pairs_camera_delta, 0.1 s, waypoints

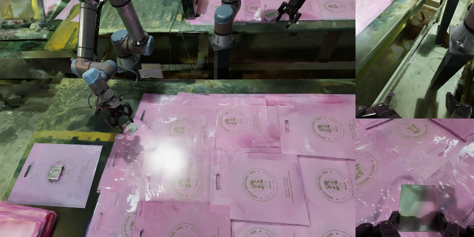R -259 35 1272, 44 76 48, -71 62 -34, 61. L 619 -564 1491, -35 68 65, -38 -74 56, 80. Camera 1147, -11 -57 -82

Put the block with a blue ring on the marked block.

R: position x=-94 y=+42 z=-5 rotation rx=+1.7 ry=+9.3 rz=+13.5 grip=-40 | L: position x=+45 y=-77 z=+77 rotation rx=+0.2 ry=-0.6 rz=-0.8 grip=-1
